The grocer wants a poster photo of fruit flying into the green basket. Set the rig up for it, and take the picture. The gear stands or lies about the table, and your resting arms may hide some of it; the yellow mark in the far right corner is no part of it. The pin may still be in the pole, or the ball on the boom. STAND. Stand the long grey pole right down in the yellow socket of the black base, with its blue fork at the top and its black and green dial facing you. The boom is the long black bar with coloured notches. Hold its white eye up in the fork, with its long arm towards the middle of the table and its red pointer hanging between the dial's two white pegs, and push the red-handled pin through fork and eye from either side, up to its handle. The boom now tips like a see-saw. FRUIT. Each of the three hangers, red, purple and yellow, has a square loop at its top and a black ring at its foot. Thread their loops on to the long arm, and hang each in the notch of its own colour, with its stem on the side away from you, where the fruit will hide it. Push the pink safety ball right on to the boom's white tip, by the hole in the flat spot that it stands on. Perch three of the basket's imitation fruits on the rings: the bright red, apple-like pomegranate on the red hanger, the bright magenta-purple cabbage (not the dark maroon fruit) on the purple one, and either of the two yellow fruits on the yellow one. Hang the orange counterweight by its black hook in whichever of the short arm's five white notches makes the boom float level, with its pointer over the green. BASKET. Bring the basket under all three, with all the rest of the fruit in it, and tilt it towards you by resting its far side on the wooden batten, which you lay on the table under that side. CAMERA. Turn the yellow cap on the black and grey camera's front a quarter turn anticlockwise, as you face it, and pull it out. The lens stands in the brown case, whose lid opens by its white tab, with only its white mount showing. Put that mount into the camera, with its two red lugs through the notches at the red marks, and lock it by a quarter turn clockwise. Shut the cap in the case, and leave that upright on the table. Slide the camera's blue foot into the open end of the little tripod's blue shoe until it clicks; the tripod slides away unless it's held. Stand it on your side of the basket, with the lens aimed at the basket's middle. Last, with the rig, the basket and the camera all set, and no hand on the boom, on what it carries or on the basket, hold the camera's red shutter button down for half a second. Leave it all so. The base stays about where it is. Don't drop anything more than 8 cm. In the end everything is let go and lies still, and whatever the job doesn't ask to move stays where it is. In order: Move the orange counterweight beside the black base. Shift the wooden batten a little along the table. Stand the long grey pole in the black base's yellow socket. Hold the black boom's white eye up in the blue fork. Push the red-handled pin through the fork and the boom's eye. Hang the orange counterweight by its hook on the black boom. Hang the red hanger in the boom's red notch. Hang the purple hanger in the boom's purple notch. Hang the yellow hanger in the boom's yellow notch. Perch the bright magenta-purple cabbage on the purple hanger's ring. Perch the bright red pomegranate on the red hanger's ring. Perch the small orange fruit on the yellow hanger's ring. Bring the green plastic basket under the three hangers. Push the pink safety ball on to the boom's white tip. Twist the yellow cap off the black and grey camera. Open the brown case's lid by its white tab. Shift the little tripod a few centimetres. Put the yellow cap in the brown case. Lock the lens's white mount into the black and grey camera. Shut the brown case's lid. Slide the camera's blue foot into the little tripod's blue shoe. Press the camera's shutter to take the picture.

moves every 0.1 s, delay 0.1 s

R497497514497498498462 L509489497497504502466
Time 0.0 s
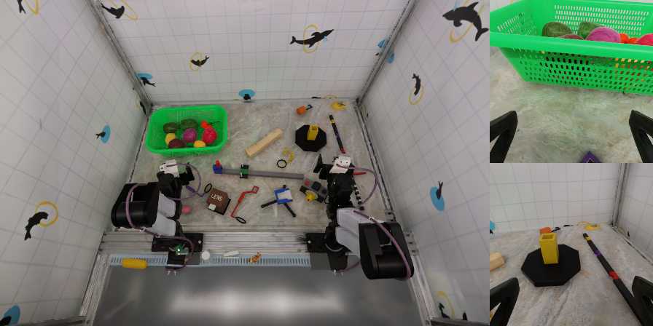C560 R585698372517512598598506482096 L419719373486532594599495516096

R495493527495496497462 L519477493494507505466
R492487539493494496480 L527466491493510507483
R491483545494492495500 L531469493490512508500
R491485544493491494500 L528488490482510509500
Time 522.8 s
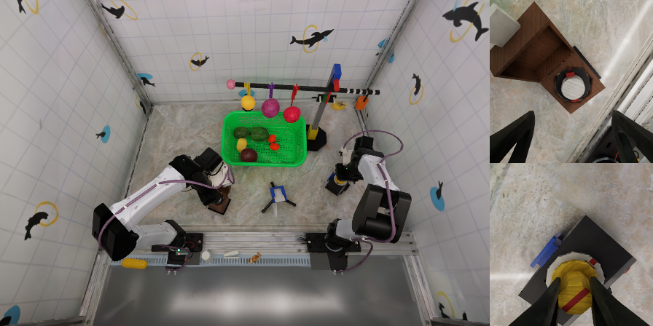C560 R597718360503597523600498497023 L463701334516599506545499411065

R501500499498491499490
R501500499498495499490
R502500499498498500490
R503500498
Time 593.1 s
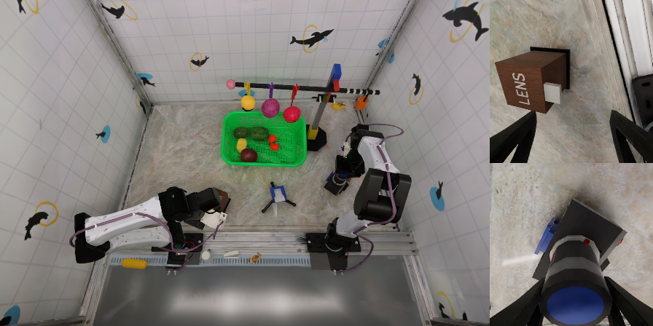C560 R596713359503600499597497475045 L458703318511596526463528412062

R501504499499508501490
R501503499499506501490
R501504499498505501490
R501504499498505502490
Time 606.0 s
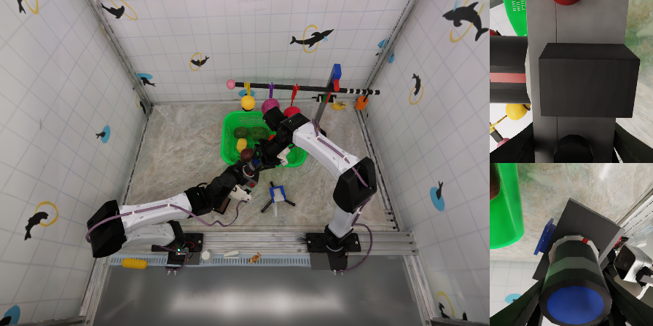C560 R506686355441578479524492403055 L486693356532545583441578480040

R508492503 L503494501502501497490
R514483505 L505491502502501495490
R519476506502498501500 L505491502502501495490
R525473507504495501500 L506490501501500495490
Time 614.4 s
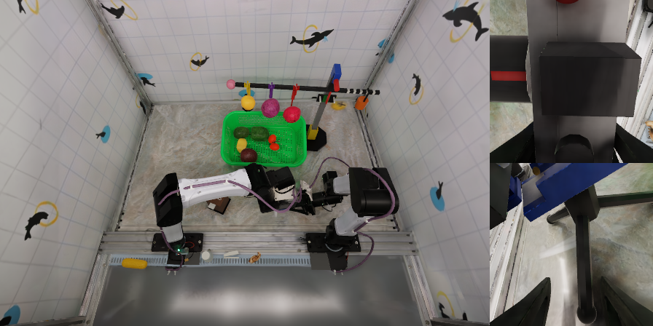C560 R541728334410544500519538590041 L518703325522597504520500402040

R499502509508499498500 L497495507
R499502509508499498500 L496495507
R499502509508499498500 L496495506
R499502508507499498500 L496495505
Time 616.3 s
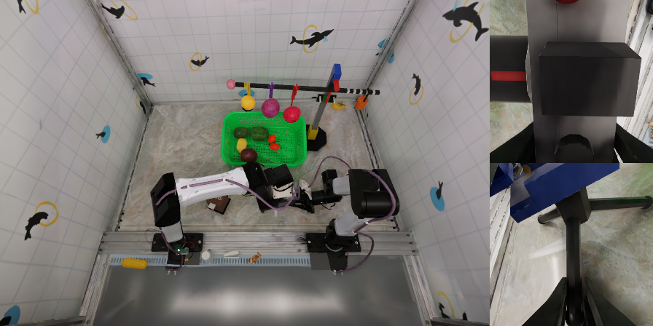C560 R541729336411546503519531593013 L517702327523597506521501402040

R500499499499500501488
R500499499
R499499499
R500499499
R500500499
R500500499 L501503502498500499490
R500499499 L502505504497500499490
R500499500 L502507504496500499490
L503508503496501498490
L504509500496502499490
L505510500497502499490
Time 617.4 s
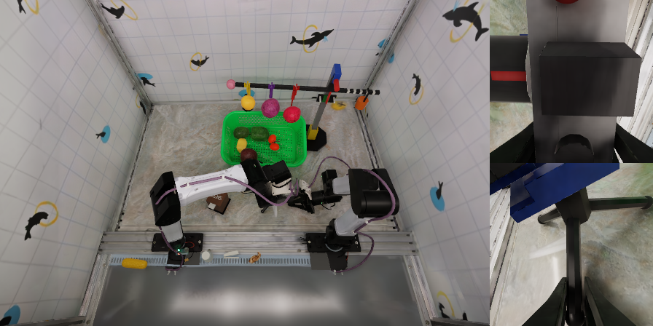C560 R541729336411546503519532593013 L516701329523597506523501403040

L504510500497502499490
L504510502497502499490
L503510503497502500490
L502510503497502500490
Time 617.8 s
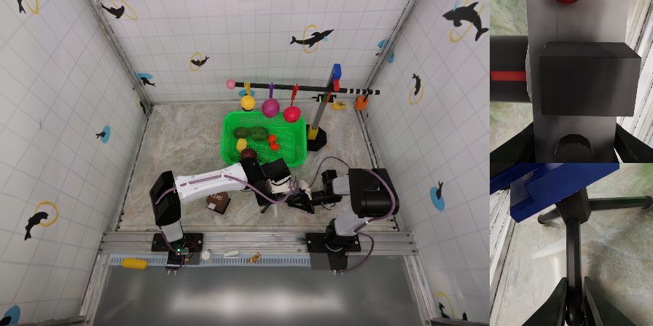C560 R541729335411545502519532593013 L516701331524597506523500403040

L502511504498502500490
L502510506
L502510507
L502510508499501501490
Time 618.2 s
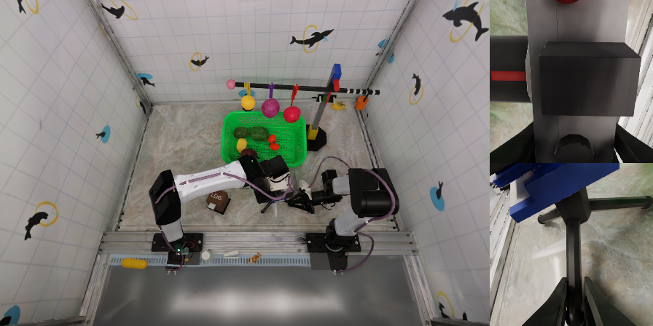C560 R541729335411545502519533593013 L516701334525597507523501403040

L503510508
L504510507
L504510508498502501490
L505510508498502501490
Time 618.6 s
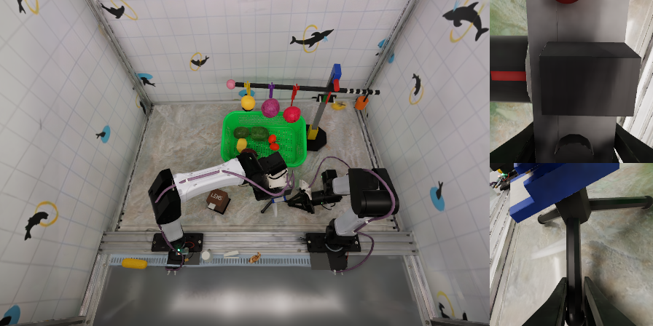C560 R541729336411545502519533593013 L514701337524597507523501403040

L505510508498502501490
L505510507497502501490
L505510505497502501490
L505510504497502501490
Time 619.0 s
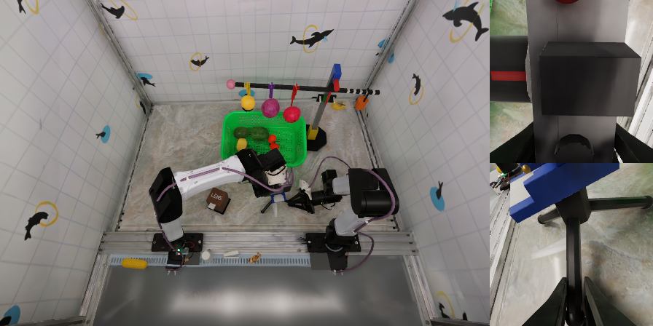C560 R541729336411545502519533593013 L514701339524597508523502403040

L505510500497502501490
L505510498497502501490
L506510498496502501490
L506510498496502501490
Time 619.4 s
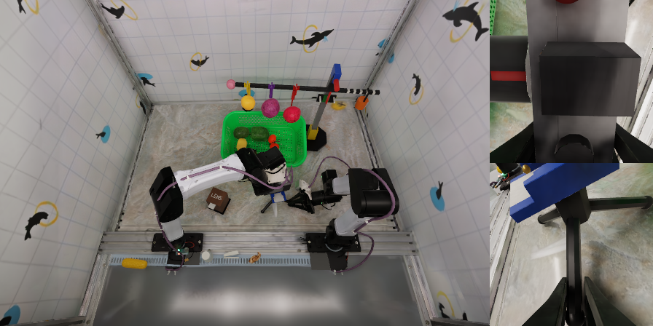C560 R541729336411545502519533593013 L514701341524597508523502403040

L506510498496502501490
L505510497496502501490
L504509496496502501490
L501509496497501501490
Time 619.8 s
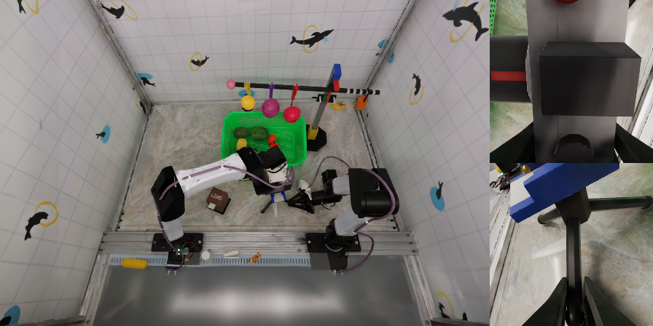C560 R541729336411545502519532593013 L515701341525597507522501402040

L500509496
L499508497
L499508497
L499508497
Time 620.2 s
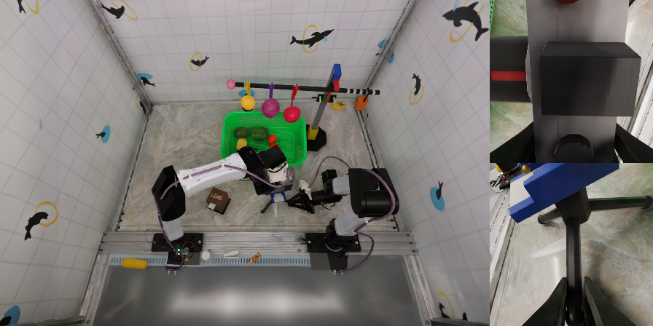C560 R541729336411546502519532593013 L515702341526596506522500402040

L499507497
L499507497
L498507498
L497507498
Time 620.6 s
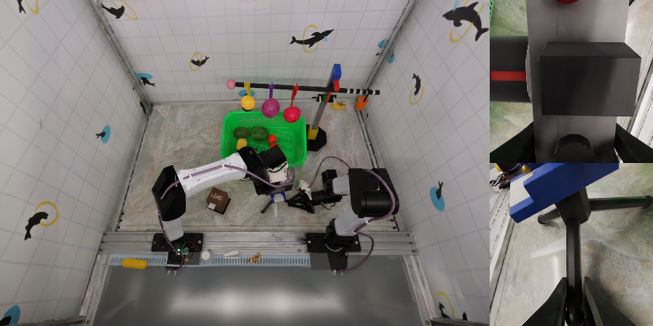C560 R541729336411546502519532593013 L516702341526596506522500402040

L497507499
L497507499
L497507499
L497507499
L497507498
L497506498
L498505495
L499504492
L499504489
L499504487
L500503484
L500503482499499503490
L498502480498499504490
L497502479497499504490
L495501479497499504490
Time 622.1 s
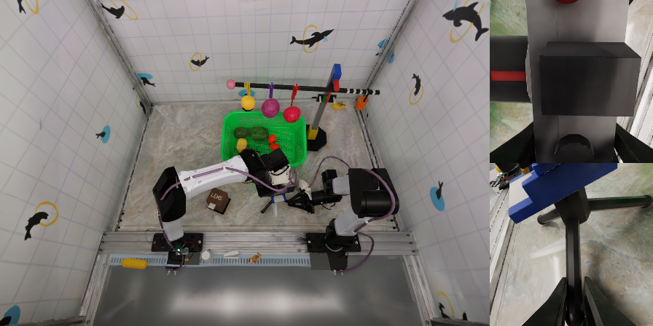C560 R541729336411546502519532593013 L518702339527596507521501402040

L494501479497499504490
L493500479497499504490
L492500479497499505490
L492499478497499505490
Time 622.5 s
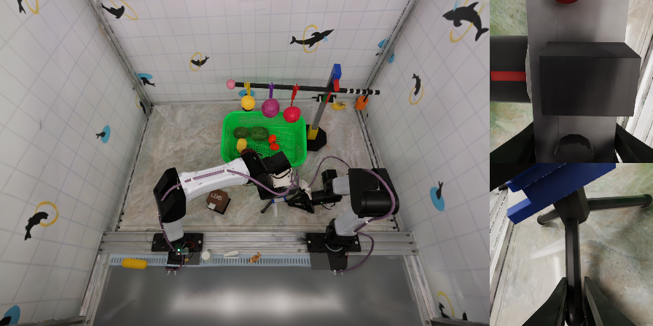C560 R541729336411546502520533592013 L519702336527596507522501402040

L492499478497499505490
L492498477497499505490
L493497475496500505490
L493499475496501504490
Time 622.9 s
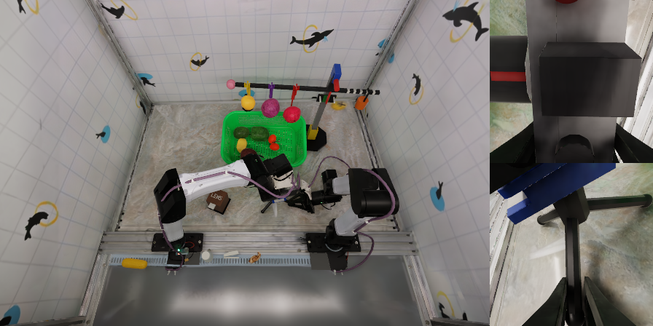C560 R541729336411546502520533592013 L520702335527596508524502403040

L493500474496502504490
L492502477495502504490
L492505479495503504490
L491506480495503504490
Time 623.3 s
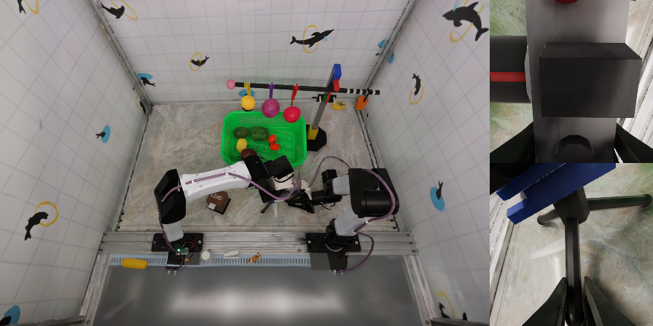C560 R541729336411546502520533592013 L520702335526596509526502403040

L491508481495503504490
L489508483495503505490
L489508485494503505490
L488508487494503505490
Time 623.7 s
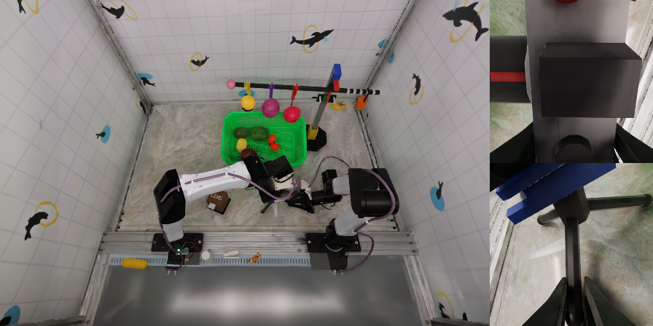C560 R541729336411546502520533592013 L520702335526596509526502403040

L488507490495504505490
L487507493495504506490
L486507496496503506490
L486506499497503506490
L486506502498502506490
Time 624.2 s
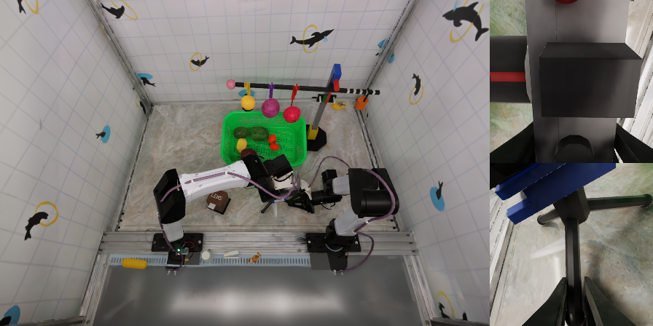C560 R541729336411546502520533592013 L520702335527596508524501403040

L486506504498502506490
L485505506499501506490
L485505508499500506490
L485505509499500507490
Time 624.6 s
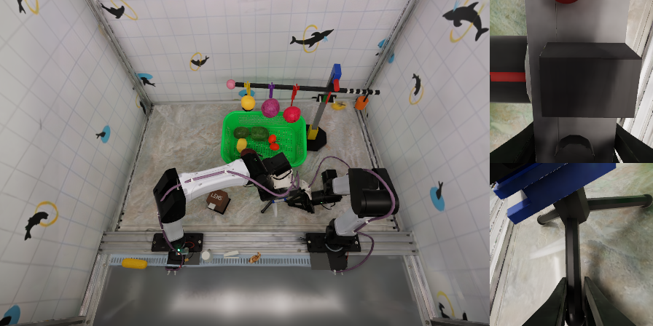C560 R541729336411546502520533592013 L520702335528596505521499402040

L485505511499499507490
L485505513500498507490
L484505514501497507490
L484505515502497507490
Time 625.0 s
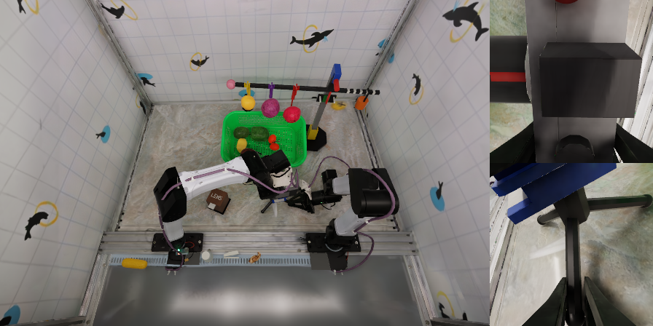C560 R541729336411546502519533592013 L519702336529596502519497402040

L484505514502496508490
L484505513502496508490
L484505513503495508490
L484505513503495508490
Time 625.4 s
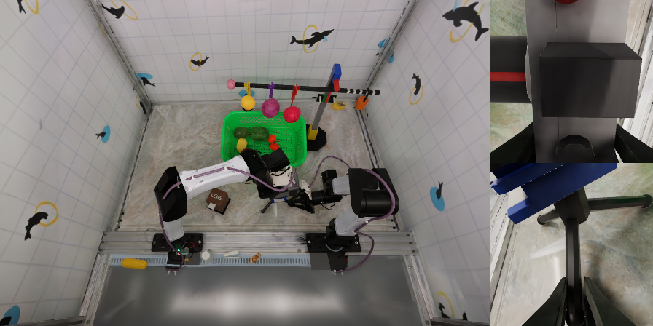C560 R541729336411546502519533593013 L519702336529596501517496402040

L484505513503495508490
L484505512503495508490
L484505512503495508490
L484505513503495508490
L484505513503495508490
L484505513503495508490
L484505513503494508490
L484505513503494508490
L484505513503494508490
L500500500500500500490
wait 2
L498500502
L498497501
L499494500
L498493496501498502490
L496492492501498502490
L494491489502497504490
L493491485502496505490
L491491481502495505490
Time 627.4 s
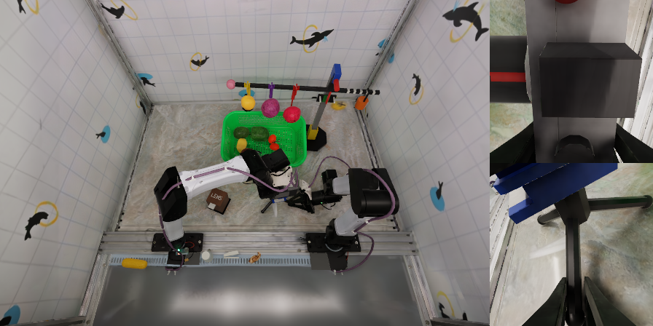C560 R541729336411546503519532593013 L519702336528596503518498402040

L491490478501495505490
L490491476499496504490
L490492474498498504490
L489492475498499504490
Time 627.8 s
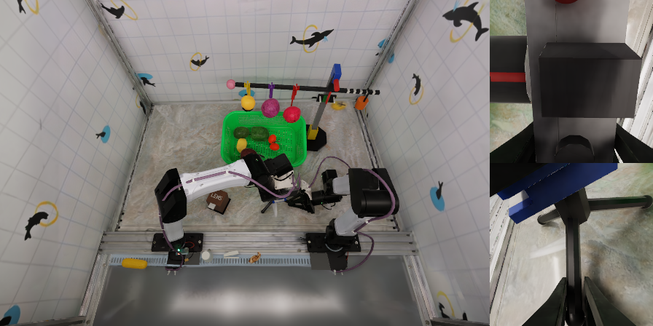C560 R541729336411546503519532593013 L520702335526596507523501403040

L490494475497501503490
L490496474497501503490
L490496476497502503490
L490498478496502503490
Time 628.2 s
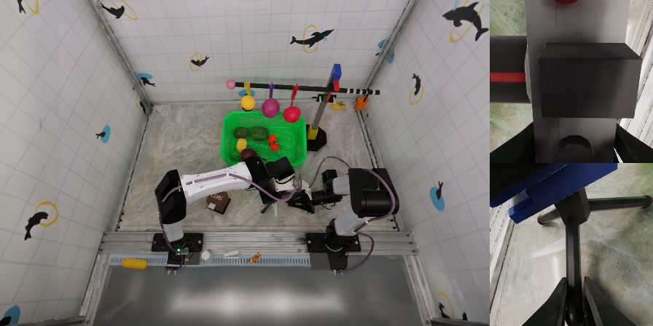C560 R541729336411546503519532593013 L520702332526596508524502403040

L489501480496502503490
L489502481496502503490
L489503481496502503490
L489502481496502504490
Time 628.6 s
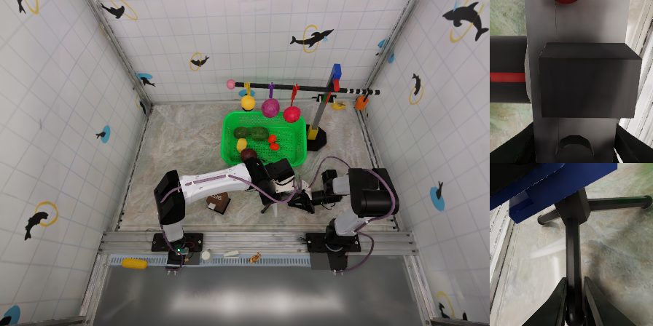C560 R541729336411546502519532593013 L520702332526596509524502403040

L489502481496502504490
L489502481496502504490
L489502481496502504490
L489502481496502504490
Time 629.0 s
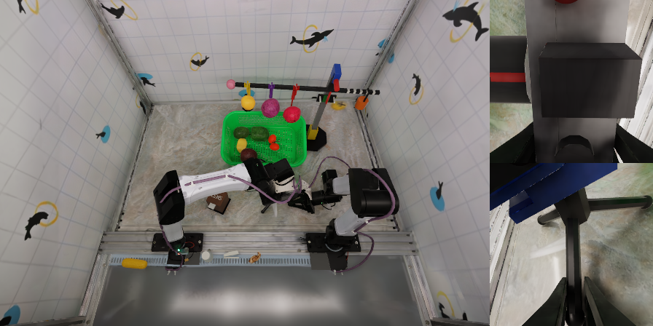C560 R541729336411546502519532593013 L520702332527596509524502403040

L489502481496502504490
L489502481496502504490
L489502481496502504490
L489502481496502505490
L489502481495502505490
L489502481495502505490
L489502481495502505490
L489502481495502505490
L489502482496502505490
L488502483496501505490
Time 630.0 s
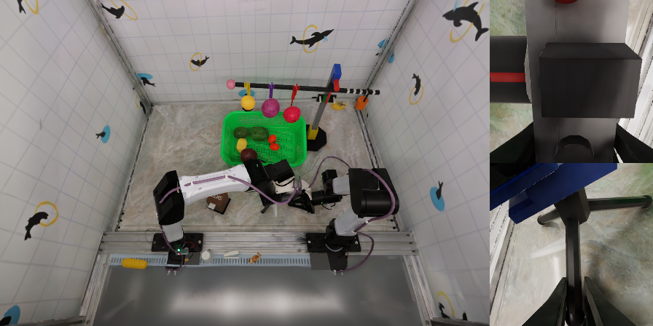C560 R541729336411546503519532593013 L521702332527596509524502403040

L488502484496501505490
L488502484495502505490
L488502484495502504490
L488502484495502504490
L488502485495502504490
